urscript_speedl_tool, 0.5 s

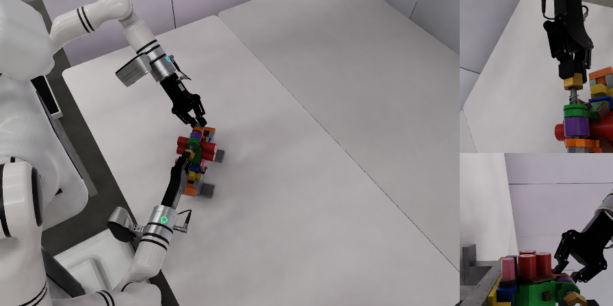R -104 777 527, 25 -1 97, 0 -100 -1, 23. L -81 772 632, 54 66 -52, -69 70 18, 22. Camera 935, 0 82 57, 100 0 0

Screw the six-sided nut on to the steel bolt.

speedl(in_tool([-0.001, 0.001, 0.000, -0.01, 0.01, -1.95]), a=5) # right
rq_move(211) # right
speedl(in_tool([0.000, 0.000, 0.000, 0.00, 0.00, 0.00]), a=5) # left
rq_move(219) # left
